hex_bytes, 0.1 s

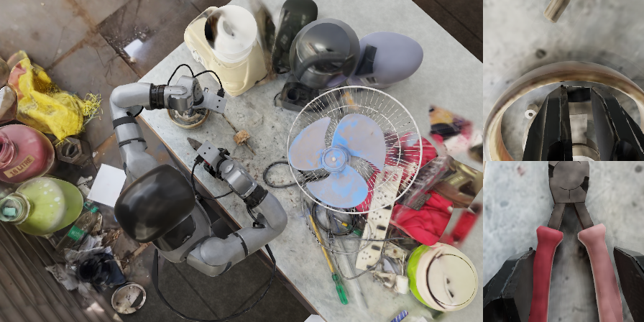R -103 920 145, -44 82 37, 65 0 76, 55. L -133 911 304, 11 99 -4, -26 -1 -97, 16. Camera 938, -1 99 14, 100 1 0

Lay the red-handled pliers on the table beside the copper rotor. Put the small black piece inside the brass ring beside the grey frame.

8008008008008008001268008008008008008009C8
